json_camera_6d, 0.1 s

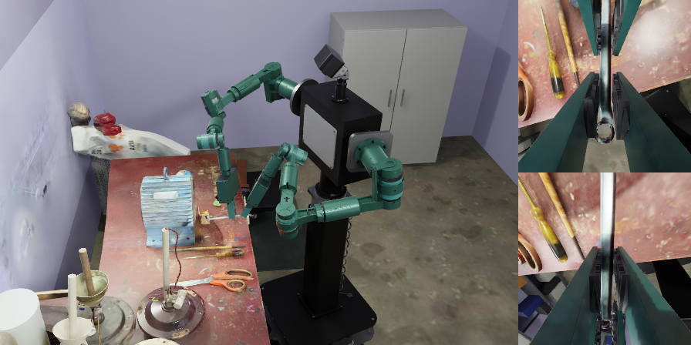R -102 160 1913, 12 94 32, 18 -33 93, 11. L -52 152 1899, -47 80 38, 17 -34 92, 12. Base. Head -19 52. Camera 1306, 0 -83 -56
{"right": {"position": [-0.102, 0.160, 1.913], "rotation": [-0.976, 0.053, 0.209, 0.180, -0.333, 0.926], "gripper": 0.011}, "left": {"position": [-0.052, 0.152, 1.899], "rotation": [-0.867, -0.498, -0.025, 0.172, -0.344, 0.923], "gripper": 0.012}, "base": [0.000, 0.000, 0.000], "head": [-0.327, 0.908]}

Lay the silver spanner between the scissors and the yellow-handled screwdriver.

{"right": {"position": [-0.102, 0.160, 1.913], "rotation": [-0.976, 0.053, 0.209, 0.180, -0.333, 0.926], "gripper": 0.000}, "left": {"position": [-0.052, 0.152, 1.899], "rotation": [-0.867, -0.498, -0.025, 0.172, -0.344, 0.923], "gripper": 0.000}, "base": [0.000, 0.000, 0.000], "head": [-0.327, 0.908]}
